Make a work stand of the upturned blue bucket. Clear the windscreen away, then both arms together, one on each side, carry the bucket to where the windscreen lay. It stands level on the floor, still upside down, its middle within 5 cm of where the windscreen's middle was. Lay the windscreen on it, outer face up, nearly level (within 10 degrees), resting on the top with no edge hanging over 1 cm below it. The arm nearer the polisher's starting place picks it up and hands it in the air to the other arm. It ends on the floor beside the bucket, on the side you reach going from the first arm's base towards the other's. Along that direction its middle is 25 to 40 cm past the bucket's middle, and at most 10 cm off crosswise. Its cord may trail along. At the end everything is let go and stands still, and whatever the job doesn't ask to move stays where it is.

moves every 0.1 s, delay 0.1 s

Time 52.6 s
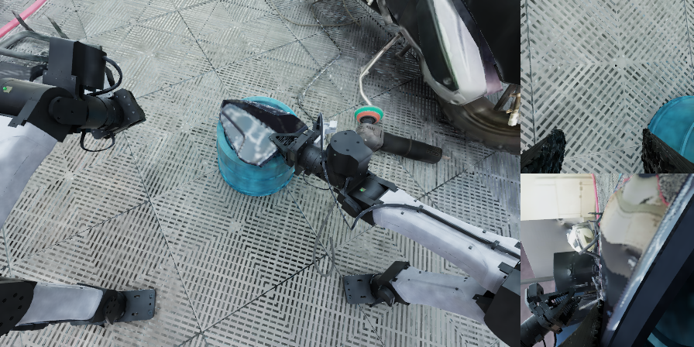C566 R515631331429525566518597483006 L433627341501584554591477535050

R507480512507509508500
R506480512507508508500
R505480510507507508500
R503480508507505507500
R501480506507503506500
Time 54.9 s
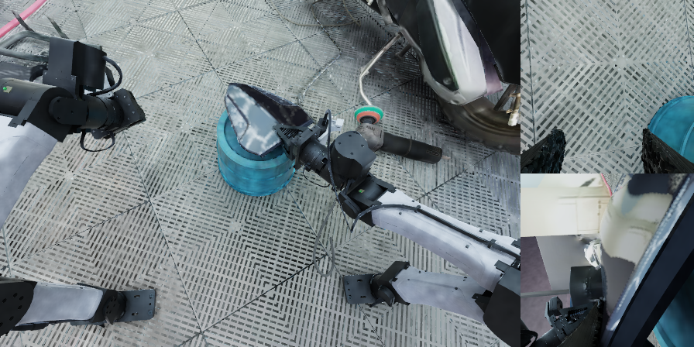C566 R517627334433516572511599489006 L433627341501584554591477535050

R490525493502498487500
R494527496501500486500
R499525500498502487514
R501524501496502488508
R503523502495502490530
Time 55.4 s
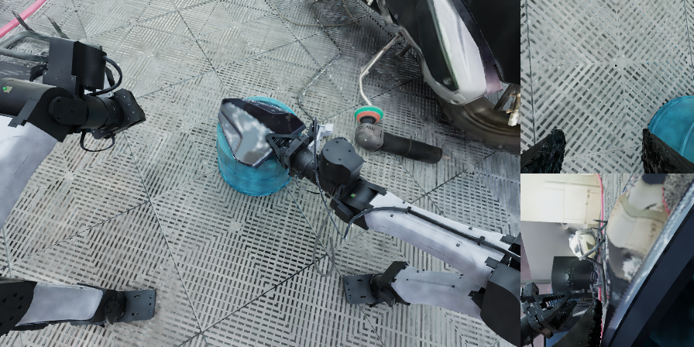C566 R513632331432522570523597492016 L433627341501584554591477535050

R503521502495502491524
R502518502495503493519
R502516502495503493507
R502515502495502494500
R502515502495502494500
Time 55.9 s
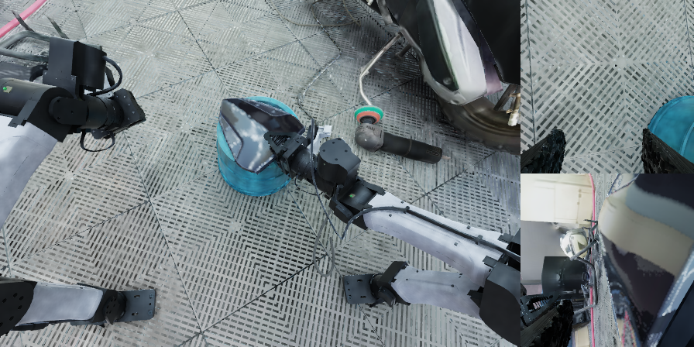C566 R513635331432525569526596491046 L433627341501584554591477535050

R502514502496502494500
R502513503496502494500
R502513502496502494500
R502511502496502495500
R501506502498501497500
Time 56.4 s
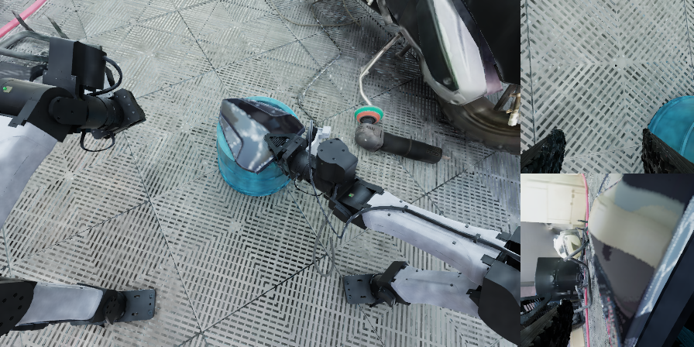C566 R513637331434529569529595488046 L433627341501584554591477535050

R500503501
R500502500
R500502500
R500502500
R501502500
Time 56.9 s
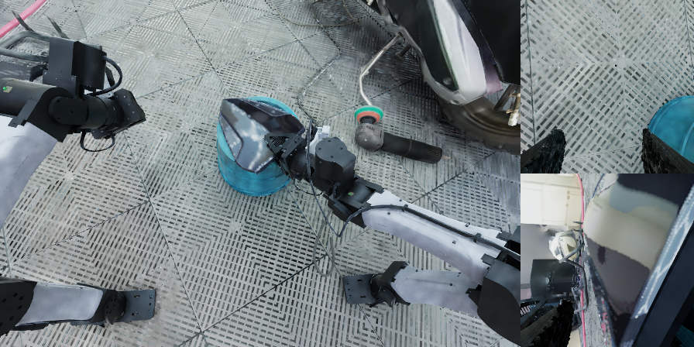C566 R513638331435530570530595487046 L433627341501584554591477535050

R500502500
hold
R501502500
R501502500
hold
R502501498
R504500496
R512498488
R519497480
R529495470
R534493464
R540490467498503501500
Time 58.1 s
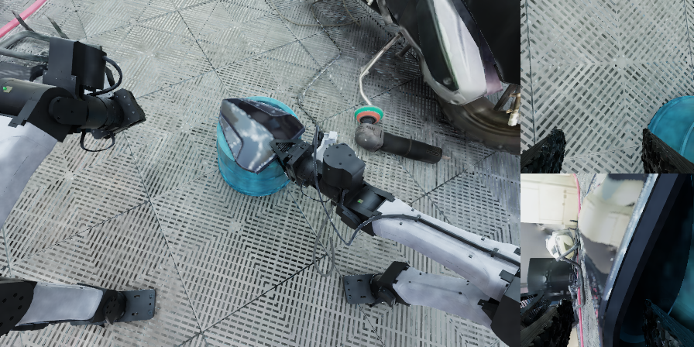C566 R520637324435531569531594487046 L433627341501584554591477535050

R545492471496505500500
R557502488491514498507
R567515502486521496507
R575530513480528494510
R579538517476531494507
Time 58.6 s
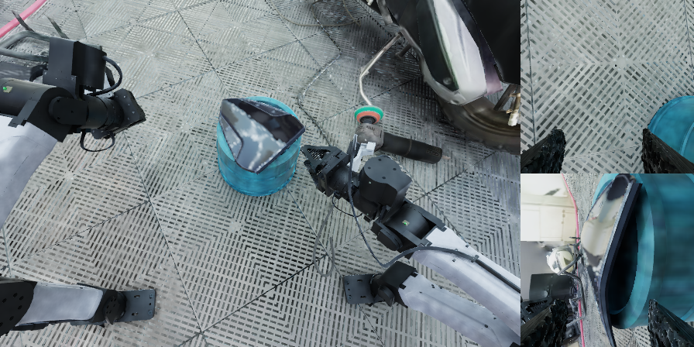C566 R540635321449539577531591474056 L433627341501584554591477535050

R581535519476533495511
R579526521478533496507
R576522522480533496510
R576524521480533496507
R576525519480533496510
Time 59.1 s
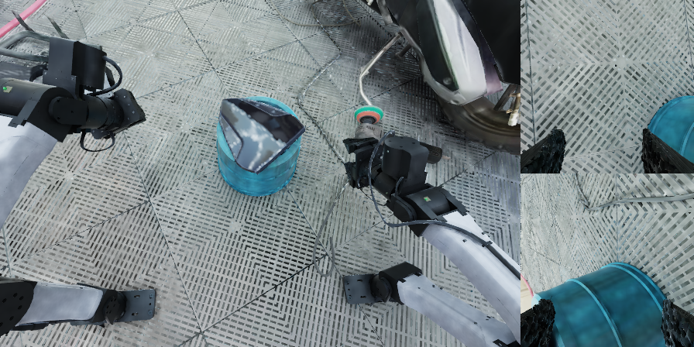C566 R572648330488566575520575437073 L433627341501584554591477535050

R577524519480534495507
R577522520481534495510
R577522519481535494507
R576521516482534494510
R573521513482533494507
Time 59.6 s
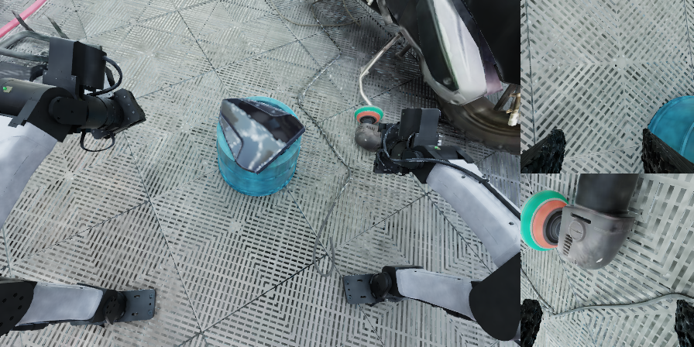C566 R603659341521583552493554416089 L433627341501584554591477535050

R558515506486527495505
R544511500489522496500
R525505493493514497500
R514501491496510498500
R508500490497507499500
